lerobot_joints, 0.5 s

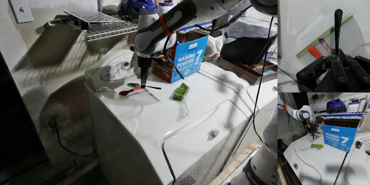R joints -6 16 11 -115 -3 132 -44, 593 52 63, -1 1 -100, -78 62 2, 8. Camera 5 511 539, 66 -48 -57, -57 -82 3
{"j1.pos": -6.1, "j2.pos": 16.1, "j3.pos": 11.2, "j4.pos": -115.2, "j5.pos": -3.0, "j6.pos": 131.7, "j7.pos": -43.9, "grip.pos": 9}

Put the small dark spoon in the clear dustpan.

{"j1.pos": -6.8, "j2.pos": 12.9, "j3.pos": 14.4, "j4.pos": -118.4, "j5.pos": -3.6, "j6.pos": 131.6, "j7.pos": -61.8, "grip.pos": 0}
